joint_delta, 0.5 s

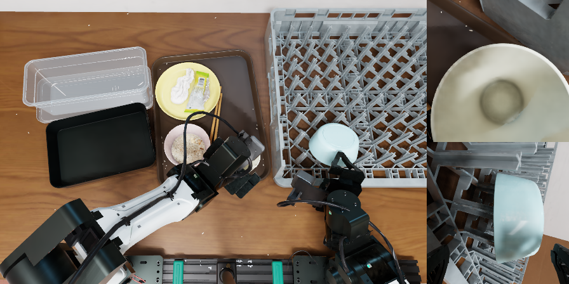R joints 25 23 3 -13 32 -73, 227 -249 95, 87 -20 -46, 45 -8 89, 91. L joints -49 92 41 -2 0 -1, 256 -31 57, 42 -45 -79, -74 -68 -1, 91. Camera 62 33 786, 32 0 -95, 0 -100 0

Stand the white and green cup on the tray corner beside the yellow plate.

R510502631411530521501 L499518512512502496499
